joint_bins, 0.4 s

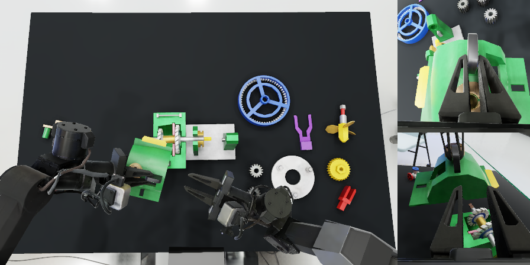R joints 53 91 -38 -68 17 -36, 293 22 253, 38 92 8, 88 -39 26, 24. L joints -23 85 -99 58 -43 88, 307 121 258, -4 -82 -57, -91 26 -31, 9. Camera 325 3 853, 14 0 -99, 0 -100 0

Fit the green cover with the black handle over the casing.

129 140 109 136 143 120 62 129 128 127 129 128 129 0
